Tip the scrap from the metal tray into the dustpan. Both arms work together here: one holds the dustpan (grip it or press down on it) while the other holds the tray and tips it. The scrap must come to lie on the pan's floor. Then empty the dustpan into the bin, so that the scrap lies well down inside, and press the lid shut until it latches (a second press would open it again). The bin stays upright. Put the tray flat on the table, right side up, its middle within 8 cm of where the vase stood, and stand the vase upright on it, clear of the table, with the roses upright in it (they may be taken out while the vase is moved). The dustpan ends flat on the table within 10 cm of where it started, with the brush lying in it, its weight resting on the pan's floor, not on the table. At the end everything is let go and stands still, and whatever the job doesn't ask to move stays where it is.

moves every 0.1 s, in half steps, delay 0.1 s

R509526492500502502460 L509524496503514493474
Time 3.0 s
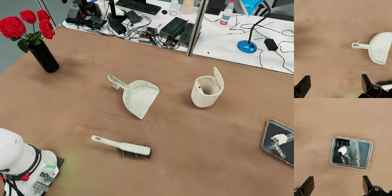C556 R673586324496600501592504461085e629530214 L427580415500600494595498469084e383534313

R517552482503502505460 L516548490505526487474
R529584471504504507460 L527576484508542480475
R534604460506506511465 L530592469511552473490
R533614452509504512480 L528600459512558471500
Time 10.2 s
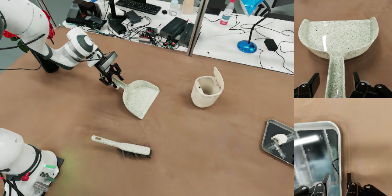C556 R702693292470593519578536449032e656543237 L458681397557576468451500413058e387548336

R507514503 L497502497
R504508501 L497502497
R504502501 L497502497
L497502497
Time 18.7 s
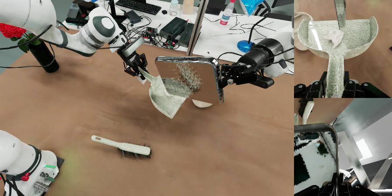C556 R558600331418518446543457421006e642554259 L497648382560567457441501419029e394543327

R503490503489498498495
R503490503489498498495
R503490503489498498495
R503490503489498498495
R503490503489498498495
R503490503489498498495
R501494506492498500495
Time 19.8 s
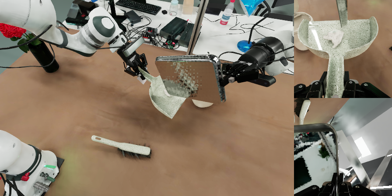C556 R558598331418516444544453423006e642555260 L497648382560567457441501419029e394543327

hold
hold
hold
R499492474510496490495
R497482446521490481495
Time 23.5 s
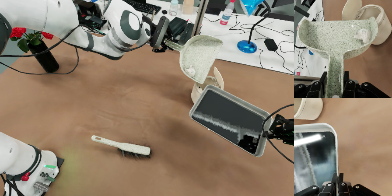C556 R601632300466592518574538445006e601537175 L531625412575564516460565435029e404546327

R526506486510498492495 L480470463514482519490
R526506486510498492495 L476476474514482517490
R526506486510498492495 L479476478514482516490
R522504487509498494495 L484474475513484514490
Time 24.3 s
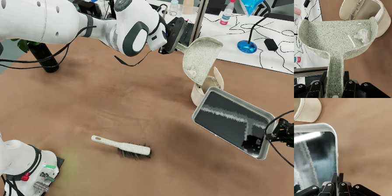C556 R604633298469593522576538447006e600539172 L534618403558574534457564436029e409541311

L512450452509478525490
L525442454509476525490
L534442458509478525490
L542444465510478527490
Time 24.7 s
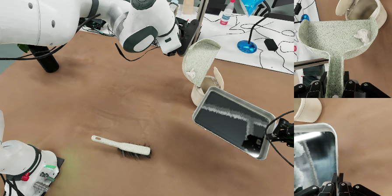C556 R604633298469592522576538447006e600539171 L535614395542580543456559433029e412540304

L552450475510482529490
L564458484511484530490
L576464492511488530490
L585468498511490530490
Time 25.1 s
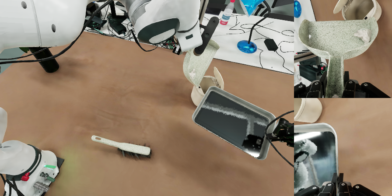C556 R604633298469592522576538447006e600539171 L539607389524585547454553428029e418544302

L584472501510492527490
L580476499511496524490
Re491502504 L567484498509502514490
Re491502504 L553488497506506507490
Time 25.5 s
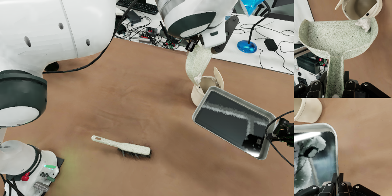C556 R604633298469592522576538448006e600539171 L546604389507586551453548426029e431555303

L538490498505508503490
L524488499502510502490
L520486496500510502490
L517488492500510502490
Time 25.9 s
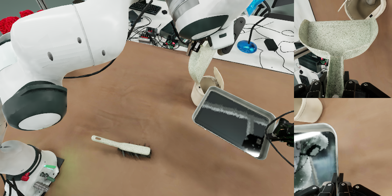C556 R604633298469592522576538448006e599539171 L549604389505585552453548426029e437562305

L518490490500510502490
L520494488500512500490
L522496487500512500490
L522496487500512500490
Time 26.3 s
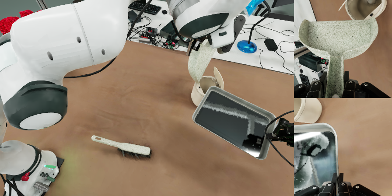C556 R605633298469593523576538447006e599539172 L549603390504585552453548426029e437562305

R498498498 L522496487500512500490
L522496487500512500490
L522496487500512500490
L522496487500510500490
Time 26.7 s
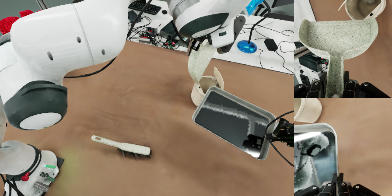C556 R604633298469593522576538447006e598539171 L549603390504585552452548427029e437562305

L518498490500508498490
L515500493
L509502496
L507502496
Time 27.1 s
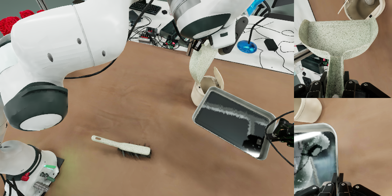C556 R604633298469593522576538447006e598539171 L550602389506585553449548428029e437562305

L507502496
L507502496
L507502496
L507502496
L507502496
L507502496
L506500499
hold
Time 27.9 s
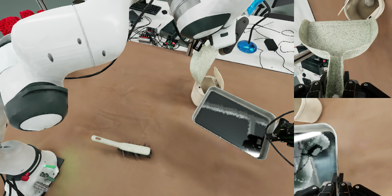C556 R604633298469593522576538448006e598539171 L551602388507585552449548429029e437562305

hold
hold
hold
L476478491493500495490
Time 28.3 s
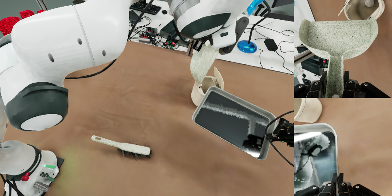C556 R604633298469593522576538448006e598539171 L551602388507585552449548429029e437562305

L453456481486502491490
L415460477475504487490
L380472474468506482490
L353520482461506482490
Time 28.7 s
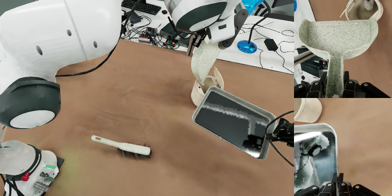C556 R604633298469593522576538448006e598539171 L549598388512587548451547427029e433557305

L339566483459508480490
L336604478457510480490
L338622469459510480490
L341624464461510480490
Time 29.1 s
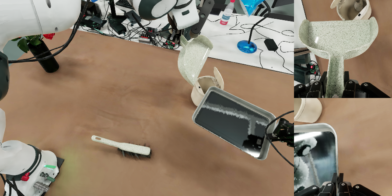C556 R604633298469593522576538448006e598539171 L529604394523592531454538420029e415543305

L347618461463510479490
L350612460463510479490
L355608461465510479490
L359608462465510479490
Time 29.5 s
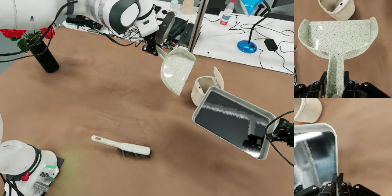C556 R604633298469593522576538448006e598539171 L508623397534593511455527415029e403537306

L362608466465510479490
L366608467465508479490
L368606467465508481490
L372608466463510481490
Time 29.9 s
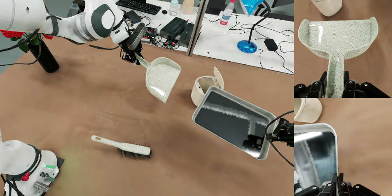C556 R604633298469593522576538448006e598539171 L487640399545589495455517412029e397536310

L377610469461512480490
L392610474463510481490
L405610477466510485490
L433604475473508489490
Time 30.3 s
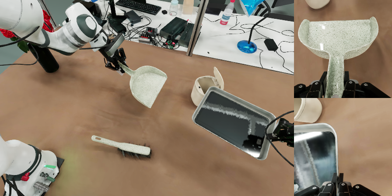C556 R604633298469593522576538448006e598539171 L466657400554582479454508412029e396539317

L458594474480508492490
L482580473486506493490
L498570472489506494490
L506556468489506496490
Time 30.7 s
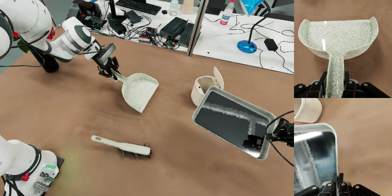C556 R604633298469593522576538448006e598539171 L456673402556579474453504412029e399544327

L509546467491504496490
L512532469493504495490
L512522469493504495490
L512514469493504497490
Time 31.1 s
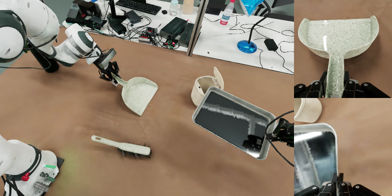C556 R604633298469593522576538447006e598539172 L456680402556578472452503412029e401548331

L513508467493504497490
L513506467493504497490
L513504467493502497490
L511504467493502497533
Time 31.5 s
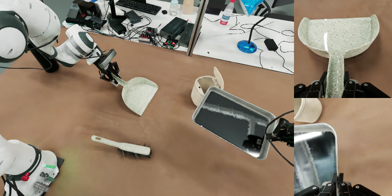C556 R604633298469592522576538447006e598539172 L456681402556578472452503412029e402549331

L511504467493502497533
L511504467493502497533
L511504467493502497524
L509504467493502497513
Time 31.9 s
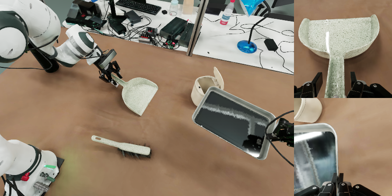C556 R604633298469592522576538447006e598539172 L456681402556578472452503412054e402549331

L506502470493502497500
L501502475
L498498482
L497496486
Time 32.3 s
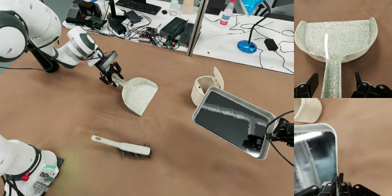C556 R604633298469592522576538447006e598539172 L458682399556577470451502413062e401549332

L497496486
L497496486
L497496486
L497496486
L498474488
L498450488
L499422486
L498398482500500502500
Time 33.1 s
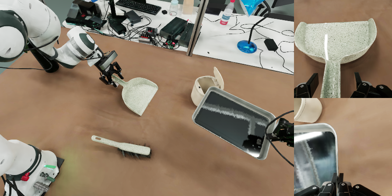C556 R604633298469592522576538447006e598539172 L458680399557576470451502413062e401548331

L497392456500498510500
L495394429502496518500
L503410389505494525500
L510426363509492531500
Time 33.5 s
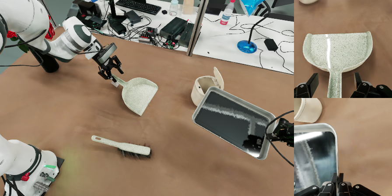C556 R604633298469592522576538447006e598539172 L460667396556577471453501412062e396541323

L515446341511490534500
L515460331513488534500
L511472330515486534500
L508480333517486533500
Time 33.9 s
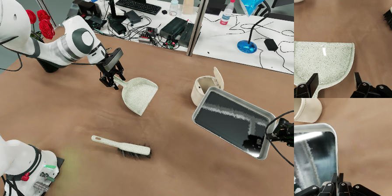C556 R604633298469592522576538447006e598539172 L465660375545586476458497410062e389533306

L508484337517486533500
L510486343517486533500
L513490348519486531500
L514492352519486531500
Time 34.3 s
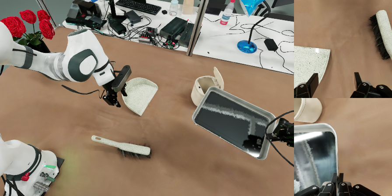C556 R604633298469592522576538447006e598539172 L469659350530594483465494407062e381530292

L514500356519486531500
L517506357521486530500
L518514363520488528500
L519520367518488529500
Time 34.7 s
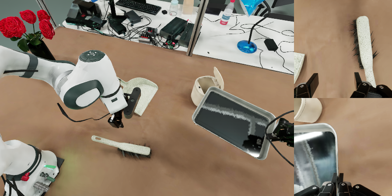C556 R604633298469592522576538447006e598539172 L473661325514599491472495404062e379529283

L514518391516490525500
L514518411513492522500
L514510452509494514500
L515504483506498509500
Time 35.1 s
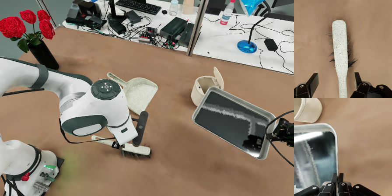C556 R604633298469592522576538447006e598539172 L474665307503600498478498403062e381529279

L513498503505498505500
L510496510
L508494510
L508494510
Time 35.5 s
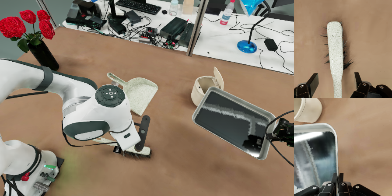C556 R604633298469592522576538447006e598539172 L475666304501600498479498402062e383530280

L508494510
L508494510
L508494510
L508494510
L508494509
L507496505
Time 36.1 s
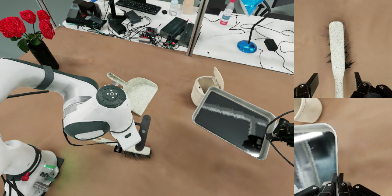C556 R604633298469592522576538447006e598539172 L476665305500600500479500402062e383530280

hold
hold
hold
hold
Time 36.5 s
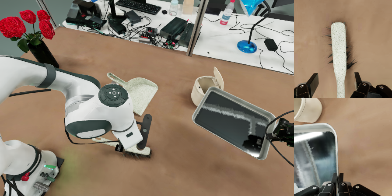C556 R604633298469592522576538447006e598539172 L476665306500600500479500402062e383530281

hold
L499520496
L499538496
L500562498500498498500
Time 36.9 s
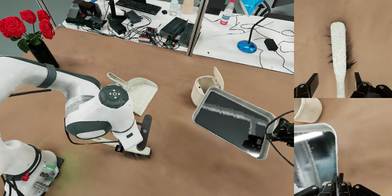C556 R604633298469592522576538447006e598539172 L476666306499600500479500402062e384530282

L503578497
L502586498499496496500
L500586498
L500576502
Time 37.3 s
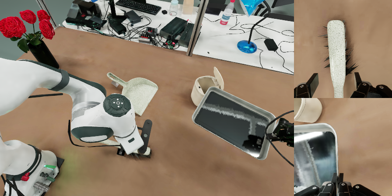C556 R604633298469592522576538447006e598539172 L476675305499600501480500402062e391531287

L501566504
L499552506
L501542506
L503530505
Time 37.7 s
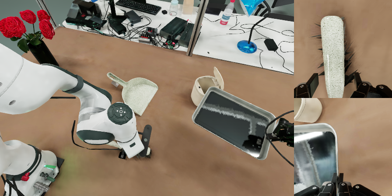C556 R604633298469592522576538447006e598539172 L476685305498600500480500402062e399533293

L503522505
L505514505
L507506503
L507502503
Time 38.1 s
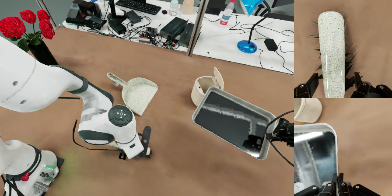C556 R604633298469592522576538447006e598539172 L475689305498600500481500402062e402535296

L507500503
L507498503499500494460
L507500503499500494460
L503500503499500496460
